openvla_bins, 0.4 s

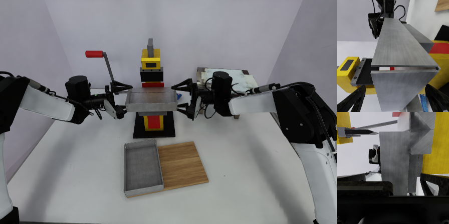R 24 -56 669, -100 2 2, 2 75 66, 95. L -153 -57 674, 95 -14 29, -6 80 60, 94. Camera 589, 1 -75 -66

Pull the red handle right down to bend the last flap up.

128 128 128 128 128 127 254 127 128 128 128 128 128 254
